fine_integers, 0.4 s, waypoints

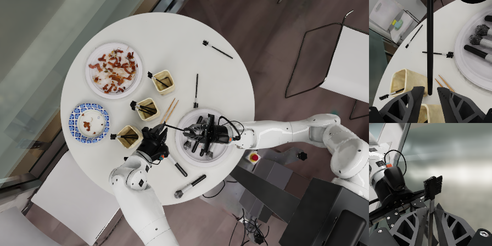R 463 -49 249, 80 37 48, 31 -93 19, 4. L 542 -26 189, -1 -79 -61, -61 49 -63, 15. Camera 457 -30 1112, 3 -5 -100, -87 -49 0
46263,-4937,24870,-14327,-4877,-25426,444,54174,-2638,18898,8277,-24446,12025,1472

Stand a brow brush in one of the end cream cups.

46259,-4934,24856,-14439,-4841,-25288,0,54129,-2730,19028,8260,-24387,12145,4232
